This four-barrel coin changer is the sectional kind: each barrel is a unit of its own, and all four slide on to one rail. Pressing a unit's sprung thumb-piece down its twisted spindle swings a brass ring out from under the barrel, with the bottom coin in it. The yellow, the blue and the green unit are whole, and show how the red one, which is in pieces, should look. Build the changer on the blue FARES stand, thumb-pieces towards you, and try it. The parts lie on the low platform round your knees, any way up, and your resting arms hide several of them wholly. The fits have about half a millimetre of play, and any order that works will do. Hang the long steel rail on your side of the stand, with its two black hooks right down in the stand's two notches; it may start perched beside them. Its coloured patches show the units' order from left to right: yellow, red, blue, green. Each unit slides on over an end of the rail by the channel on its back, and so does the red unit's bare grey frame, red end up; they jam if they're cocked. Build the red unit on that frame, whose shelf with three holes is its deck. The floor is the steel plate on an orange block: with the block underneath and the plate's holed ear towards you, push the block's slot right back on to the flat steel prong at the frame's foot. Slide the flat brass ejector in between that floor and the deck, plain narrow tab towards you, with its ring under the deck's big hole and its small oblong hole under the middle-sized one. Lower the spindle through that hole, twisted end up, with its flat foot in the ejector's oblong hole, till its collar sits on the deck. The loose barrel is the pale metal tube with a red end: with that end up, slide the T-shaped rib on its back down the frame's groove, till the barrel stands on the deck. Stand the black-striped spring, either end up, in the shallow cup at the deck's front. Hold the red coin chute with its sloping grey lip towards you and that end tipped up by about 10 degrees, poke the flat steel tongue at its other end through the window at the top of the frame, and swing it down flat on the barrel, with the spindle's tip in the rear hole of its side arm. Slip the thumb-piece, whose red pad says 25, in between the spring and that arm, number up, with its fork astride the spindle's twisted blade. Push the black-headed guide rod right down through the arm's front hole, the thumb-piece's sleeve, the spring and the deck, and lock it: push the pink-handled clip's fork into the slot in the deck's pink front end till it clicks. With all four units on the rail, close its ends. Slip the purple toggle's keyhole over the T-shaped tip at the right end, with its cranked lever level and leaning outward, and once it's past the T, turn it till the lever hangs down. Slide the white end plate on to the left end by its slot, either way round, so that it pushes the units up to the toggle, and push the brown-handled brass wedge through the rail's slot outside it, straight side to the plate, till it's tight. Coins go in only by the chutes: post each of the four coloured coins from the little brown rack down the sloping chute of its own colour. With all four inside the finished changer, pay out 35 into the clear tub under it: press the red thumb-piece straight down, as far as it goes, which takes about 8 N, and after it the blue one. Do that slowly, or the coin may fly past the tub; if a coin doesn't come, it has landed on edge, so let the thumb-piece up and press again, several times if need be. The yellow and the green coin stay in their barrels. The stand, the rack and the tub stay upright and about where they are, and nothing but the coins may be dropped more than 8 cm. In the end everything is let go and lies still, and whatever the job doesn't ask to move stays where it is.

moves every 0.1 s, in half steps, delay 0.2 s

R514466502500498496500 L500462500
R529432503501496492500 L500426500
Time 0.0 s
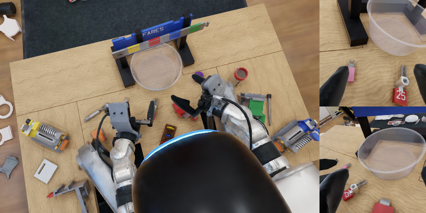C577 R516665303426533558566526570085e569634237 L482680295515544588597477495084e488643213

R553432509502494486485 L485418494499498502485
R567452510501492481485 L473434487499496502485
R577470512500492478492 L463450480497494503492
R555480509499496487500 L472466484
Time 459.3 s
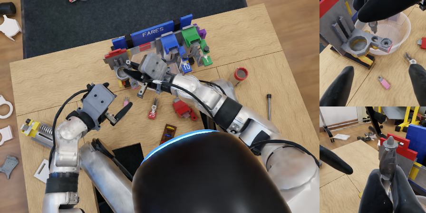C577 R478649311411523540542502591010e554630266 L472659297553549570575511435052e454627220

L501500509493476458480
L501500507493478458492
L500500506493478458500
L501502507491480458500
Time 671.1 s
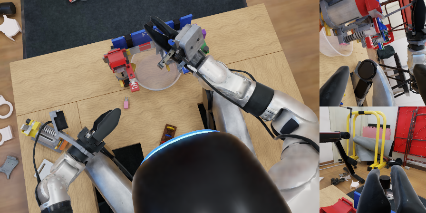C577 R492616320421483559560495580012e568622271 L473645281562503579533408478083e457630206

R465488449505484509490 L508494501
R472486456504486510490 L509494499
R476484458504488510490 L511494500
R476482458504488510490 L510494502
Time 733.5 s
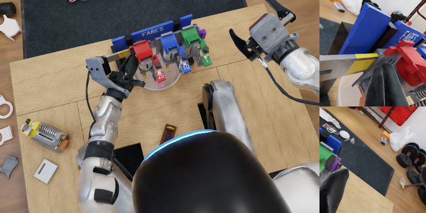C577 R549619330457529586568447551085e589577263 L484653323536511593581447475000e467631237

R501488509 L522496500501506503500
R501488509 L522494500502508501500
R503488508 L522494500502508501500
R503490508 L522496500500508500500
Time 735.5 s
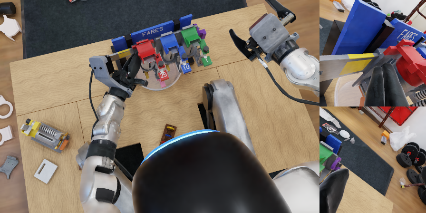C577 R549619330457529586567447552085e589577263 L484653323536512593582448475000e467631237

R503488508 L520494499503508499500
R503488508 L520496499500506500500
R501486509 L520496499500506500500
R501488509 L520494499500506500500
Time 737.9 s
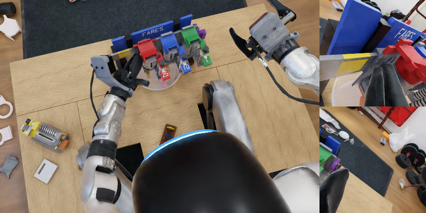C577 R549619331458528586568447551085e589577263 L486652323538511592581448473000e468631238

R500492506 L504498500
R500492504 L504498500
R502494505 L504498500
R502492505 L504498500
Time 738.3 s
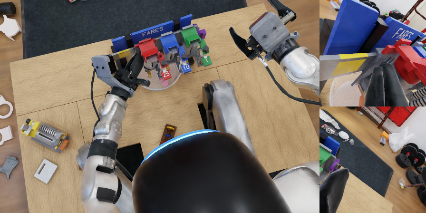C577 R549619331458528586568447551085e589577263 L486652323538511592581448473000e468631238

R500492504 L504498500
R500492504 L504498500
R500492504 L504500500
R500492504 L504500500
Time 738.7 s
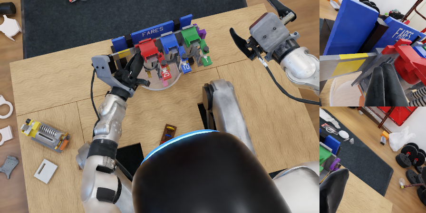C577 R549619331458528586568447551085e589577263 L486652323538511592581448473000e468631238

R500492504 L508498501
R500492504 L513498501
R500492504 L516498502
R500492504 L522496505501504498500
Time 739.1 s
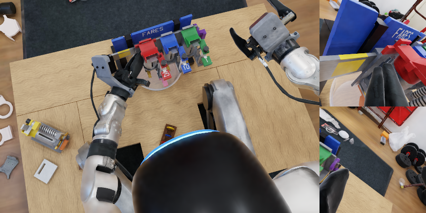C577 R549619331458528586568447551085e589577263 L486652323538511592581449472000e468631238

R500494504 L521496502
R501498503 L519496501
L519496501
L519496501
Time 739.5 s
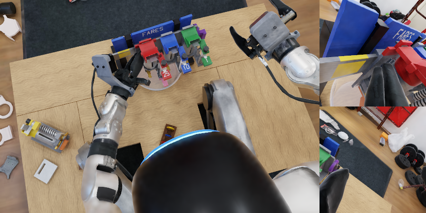C577 R549618331457527586568447550085e589577263 L486652323537511592582449473000e468631238

L517496501
L518496499
L520496499
L520496499
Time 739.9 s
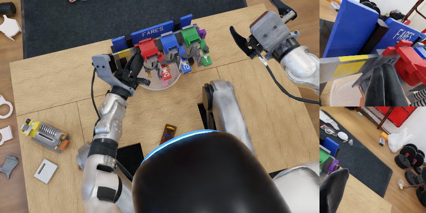C577 R549618331458527587568447550085e589577263 L486652323537511592582449473000e468631238

L518496499
L496500490498498499500
L472502478497494501500
L455506462494490500539
L436510455488486497539
L433506464488484497528
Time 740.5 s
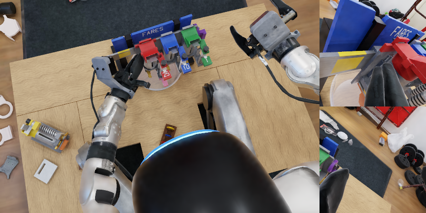C577 R549618331458527587568447550085e589577263 L486653319539513591582449473010e466632235

L428508475484482498509
L419518482478478495500
L414522482476476496500
L410522483474470496500
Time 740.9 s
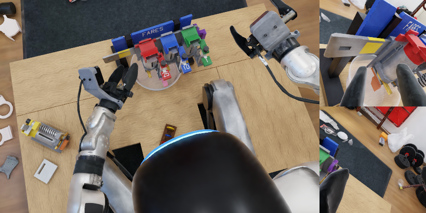C577 R549618331458527587568447550085e589577263 L474655314531523592583446486037e460631228

L404522480472466495500
L424516484478472495500
L427512488476470495500
L423512488474466496500
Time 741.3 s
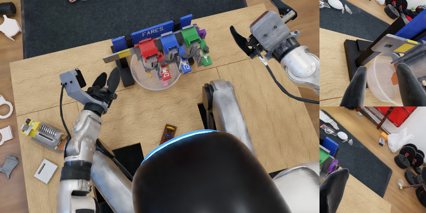C577 R549618331458527587568447550085e589577263 L463658311521534592582444503037e457629226

L416512483469462496500
L417506481467460495500
L424504475466462495500
L430504471466462495500
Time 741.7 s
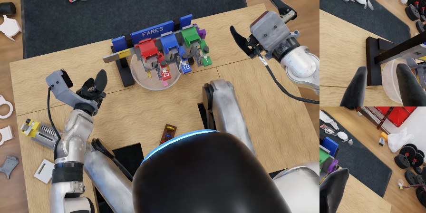C577 R549618331458527587568447550085e589577263 L453661309506549587579444526037e455627225

L435502463465464496500
L439498458463466496500
L443494449460470499500
L445490443460472499500
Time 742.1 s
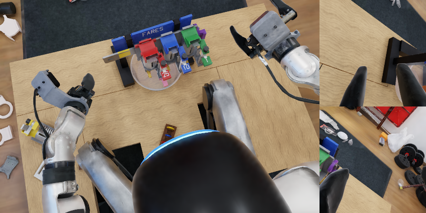C577 R549618331458527587568447550085e589577263 L445661304493567574570451551037e453625226

L447488433458476502500e494492500
L450484428458478502500e497496501
L446488420457478504500
L445494413457478504500
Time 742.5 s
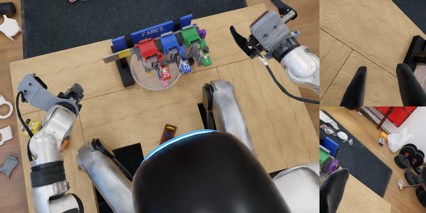C577 R549618331458527587568447550085e589577263 L439660294484583554564467570037e451623226

L460496440471482503500
L467508443475480498500
L468518441475480498500
L469520440476480496500
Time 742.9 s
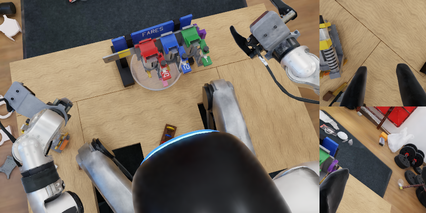C577 R549618331458527587568447550085e589577263 L433660283479592534558483580037e452624226

L474514453481484499500
L482514458484486496500
L482514458484486498500
L484516459484486496500
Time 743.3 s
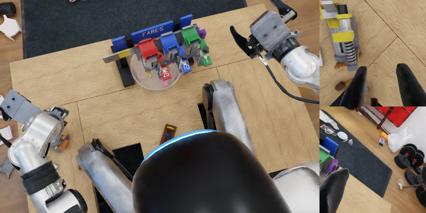C577 R549618331458527587568447550085e589577263 L431662278479594525553489584037e453625227

L485514463484488498500e509508504
L486512466486488497500e508508506
L481510466487490499500
L479506466487490501500
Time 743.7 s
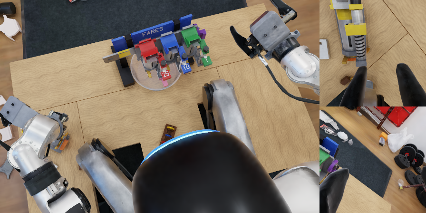C577 R549618331458527587568447550085e589577263 L431664274481596518550493587037e454626227

L485508468487490501500
L486508471489490500500
L488506478492492499500
L489504480494494500500
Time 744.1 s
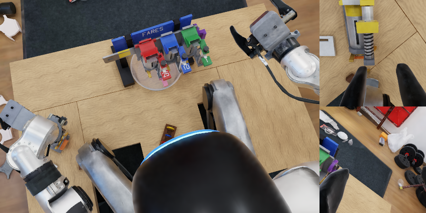C577 R549618331458527587568447550085e589577263 L430665272480597514547497588037e455627228

L490502483494494500500
L489500485495494502500
L489500485495494502500
L489500485496494500500
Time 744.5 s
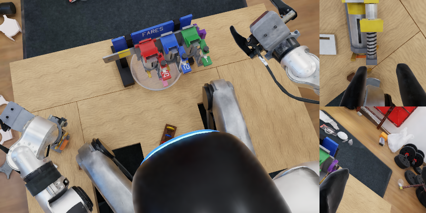C577 R549618331458527587568447550085e589577263 L430665271481597513547498588037e455627228

L489500485496496500500
L489500485496496500500
L489500485495494502500
L489500485495494502500
L488498487495494502500
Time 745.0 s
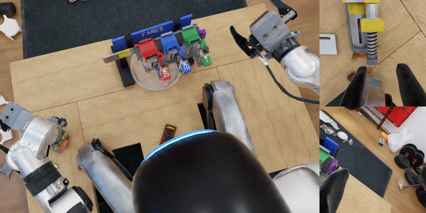C577 R549618331458527587568447550085e589577263 L430665271481597512547498588037e455627228

L490500487497496501500
L490500487497496501500
L490500487496496500500
L489500485495494502500
L489500485495494502500
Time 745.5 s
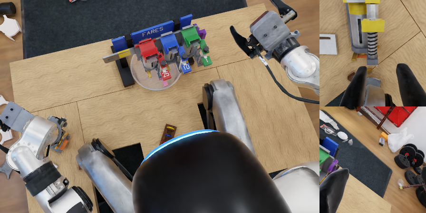C577 R549618331458527587568447550085e589577263 L430665271481597513547498588037e455627228

L489500485495494502500
L489500485496496500500
L491500485496496500500
L482516482495494502500
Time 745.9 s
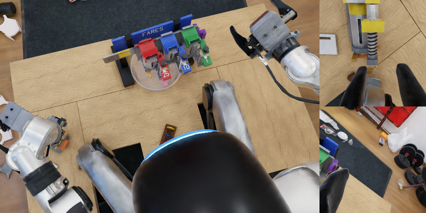C577 R549618331458527587568447550085e589577263 L430665271481597512546498589037e455627228

L474528479493490501500
L468534472490490503500
L474524474490492503500
L478518480492492503500e502502505
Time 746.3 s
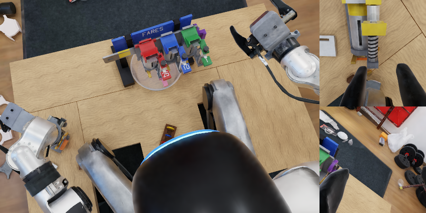C577 R549618331458527587568447550085e589577263 L428669270481598511545498589037e455627228

L479518483494494504500e504502506
L479518483495492502500
L480516481495494502500
L485514485495494502500
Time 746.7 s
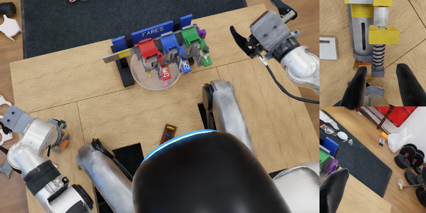C577 R549618331458527587568447550085e589577263 L427672269480598510544499590037e455627228

L485514485495494502500
L482516486494494504500
L483512484494494504500
L483506484494494504500
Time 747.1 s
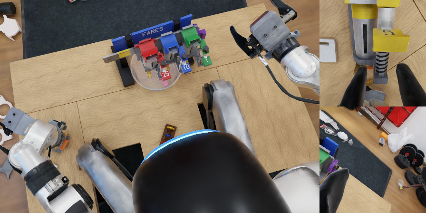C577 R549618331458527587568447550085e589577263 L427675270482598511544498590037e455627229

L485500483495494502500
L485500483495496502500
L485498483495496502500
L485498483495496502500
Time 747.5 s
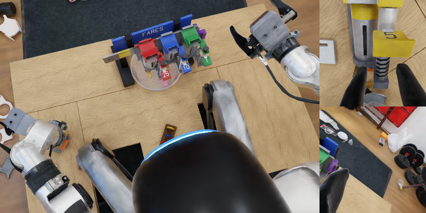C577 R549618331458527587568447550085e589577263 L426675270481598510544499590037e455626229

L486500486495494502500
L485500485494494504500
L485500485494494504500
L487500484495496502500
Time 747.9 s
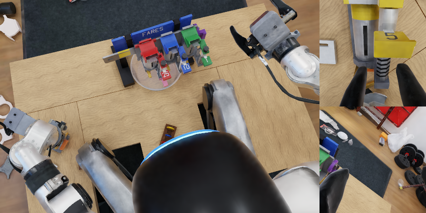C577 R549618331458527587568447550085e589577263 L426675270481598510544499590037e455626229

L489498485495496502500
L489498485497494503500
L486498486497494503462
L486498486497494503462
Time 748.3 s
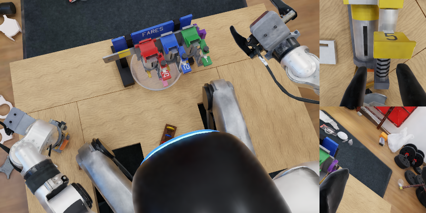C577 R549618331458527587568447550085e589577263 L426675270481598510544500590031e455626229

L489500485495496502476
L489500485495496502484
L489500485495496502484
L489500485495496502484
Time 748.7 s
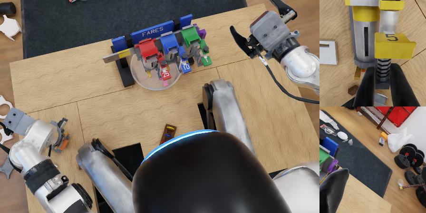C577 R549618331458527587568447550085e589577263 L426675270481598510544500590017e455626229

L489500485495494502490
L489500485495496502490
L488500487495496502490
L488500487495496502490
L489500485495494502490
L489500485495494502490
L489500485497494503490
L489500485497496501490
L487466488497494501490
L489430489498490504490
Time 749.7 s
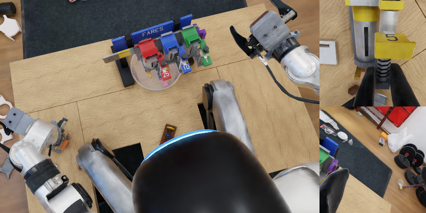C577 R549618331458527587568447550085e589577263 L426675269481598509544500590017e455626229

L481440510509478510490
L476466531519470516490
L469490535521464522490
L460494533524466527490
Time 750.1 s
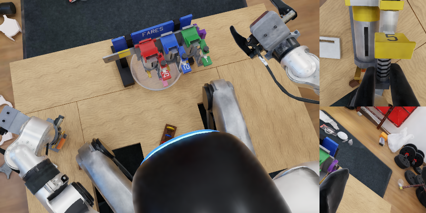C577 R549618331458527587568447550085e589577263 L426669272478597512537497593017e457627230

L458492535527472530490
L456488534528476533490
L459478533529480534490
L460472533531482534490
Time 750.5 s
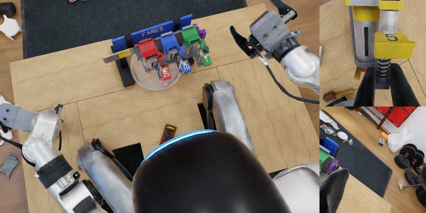C577 R549618331458527587568447550085e589577263 L423669280463590524524485596017e460630231

L467464534534488533490
L469458533536490534490
L474452532536494534490
L478448532536496534490
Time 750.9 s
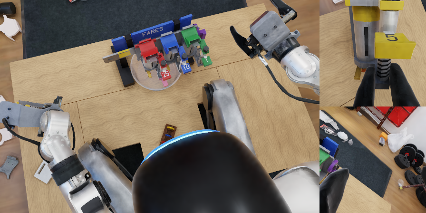C577 R549618331458527587568447550085e589577263 L420666288448576538523470592017e464633230

L485442531536500534490
L490440529536500534490
L498434527536504534490
L500430526538506533490
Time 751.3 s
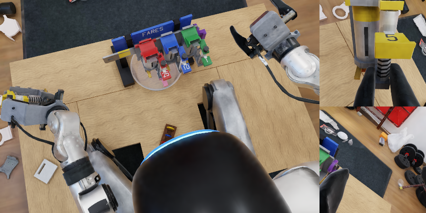C577 R549618331458527587568447550085e589577263 L420660294438557553531455584017e467636228

L507426525537508532490
L514424525537510532490
L520422521536512534490
L523422518536512534490
